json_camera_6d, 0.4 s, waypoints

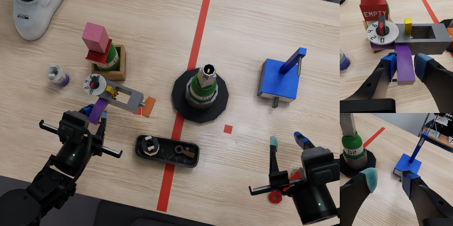R 204 46 618, -13 -80 59, 96 -25 -13, 33. L -148 -5 717, 31 -73 61, 93 35 -6, 18. Camera 821, 0 -19 -98
{"right": {"position": [0.204, 0.046, 0.618], "rotation": [-0.256, -0.546, -0.798, 0.958, -0.253, -0.135], "gripper": 0.033}, "left": {"position": [-0.148, -0.005, 0.717], "rotation": [0.174, -0.588, -0.790, 0.934, 0.353, -0.057], "gripper": 0.018}}

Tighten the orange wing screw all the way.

{"right": {"position": [0.173, 0.041, 0.631], "rotation": [-0.626, -0.275, -0.730, 0.770, -0.367, -0.522], "gripper": 0.032}, "left": {"position": [-0.095, -0.060, 0.628], "rotation": [0.327, -0.481, -0.814, 0.698, 0.703, -0.135], "gripper": 0.000}}
